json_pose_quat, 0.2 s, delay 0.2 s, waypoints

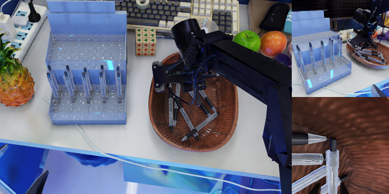R 511 -169 30, 41 -9 -91, 91 12 40, 21. L 216 185 185, 83 -55 -2, -55 -83 -1, 88. Camera -3 -1 724, 55 -5 -83, -4 -100 4
{"right": {"position": [0.511, -0.169, 0.030], "rotation": [0.185, 0.656, 0.724, 0.106], "gripper": 0.021}, "left": {"position": [0.216, 0.185, 0.185], "rotation": [0.201, 0.682, -0.208, 0.671], "gripper": 0.088}}

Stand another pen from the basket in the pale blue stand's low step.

{"right": {"position": [0.515, -0.171, 0.026], "rotation": [0.188, 0.658, 0.721, 0.109]}, "left": {"position": [0.216, 0.185, 0.186]}}
